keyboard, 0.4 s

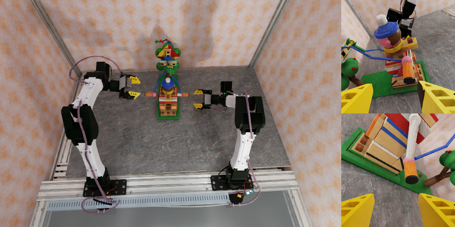R 146 875 631, -93 28 23, 0 -64 77, 55. L -161 732 593, 94 31 12, 2 33 -95, 54. Camera 956, 0 85 52, 100 0 0

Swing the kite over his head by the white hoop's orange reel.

R> d21 r19 s5 x1 L> a22 r21 s2
